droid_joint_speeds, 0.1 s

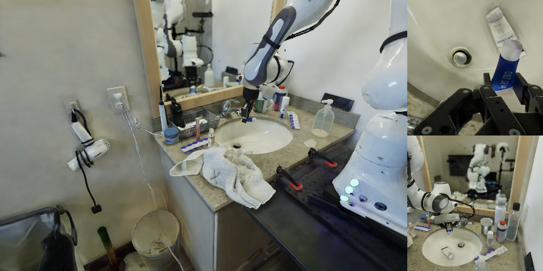R joints -14 20 9 -136 -5 162 -31, 526 -32 71, 10 2 -100, -48 88 -3, 32. Camera -99 616 512, 72 -46 -52, -55 -84 -1

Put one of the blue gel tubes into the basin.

[-0.02, 0.19, -0.18, -0.08, -0.15, 0.26, -0.08, 1.00]
